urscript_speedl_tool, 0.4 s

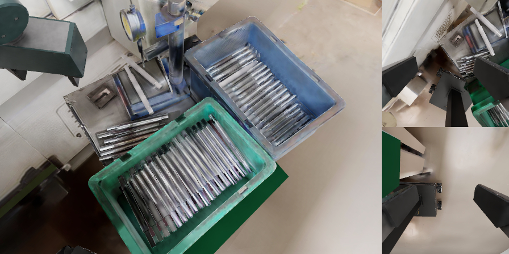R 360 495 -32, -1 100 0, 90 1 -43, 80. L -233 461 318, -10 96 25, 99 11 -6, 80. Camera 668, 1 90 43, 100 -1 0

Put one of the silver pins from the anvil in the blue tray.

speedl(in_tool([0.000, 0.000, 0.000, 0.00, 0.00, 0.00]), a=5) # right
rq_move(0) # right
speedl(in_tool([0.003, -0.002, -0.003, 0.00, 0.00, 0.01]), a=5) # left
rq_move(128) # left
